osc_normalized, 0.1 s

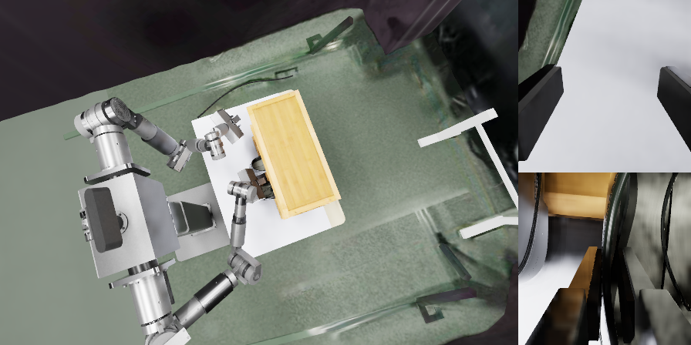R 471 27 82, 41 3 -91, 10 -100 1, 7. L 449 347 163, 37 41 -83, 36 -89 -27, 48. Camera 403 -119 1358, 6 16 -99, 95 -33 1

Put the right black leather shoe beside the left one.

[0.027, 0.002, -0.007, 0.001, 0.003, 0.022, 1.00, 0.000, 0.000, 0.000, 0.000, 0.000, 0.000, -0.20]
